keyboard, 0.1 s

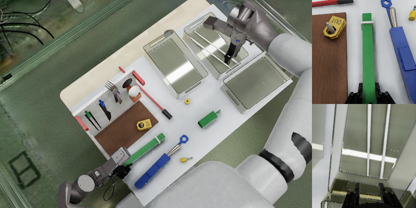R 309 1125 557, 8 99 -7, 66 0 75, 38. L -112 1187 142, 52 76 38, 60 -1 -80, 23. Camera 1206, 0 95 31, 100 0 0

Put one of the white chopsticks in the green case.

R> f11 s1 L> x23
